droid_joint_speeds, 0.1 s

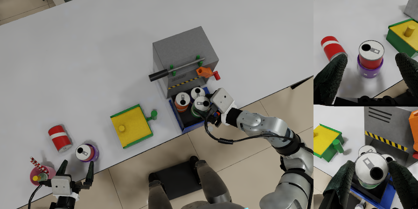R joints -24 -52 1 -26 78 66 -12, 332 -128 171, 70 45 -56, 53 -85 -2, 52. L joints 15 57 32 -3 -37 26 -46, 288 308 113, 85 -34 -41, -37 -93 1, 74. Camera 175 81 869, 28 -10 -96, -33 -94 0

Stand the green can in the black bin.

[0.35, -0.02, 0.15, 0.05, -0.52, -0.42, 0.43, 0.86, 0.00, 0.00, 0.00, 0.00, 0.00, 0.00, 0.00, 0.01]
